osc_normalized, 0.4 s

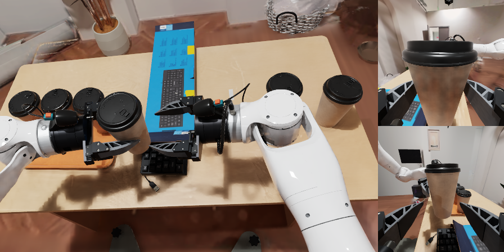R 420 -60 218, 0 99 -14, 100 0 -1, 82. L 428 -4 230, 26 -95 -14, -96 -27 -1, 75. Camera 138 -210 703, 51 15 -84, 7 -99 -13

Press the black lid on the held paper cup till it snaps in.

[-0.007, -0.008, 0.313, -0.037, -0.003, -0.044, -0.99, 0.032, 0.058, -0.018, -0.001, 0.003, 0.289, -0.56]
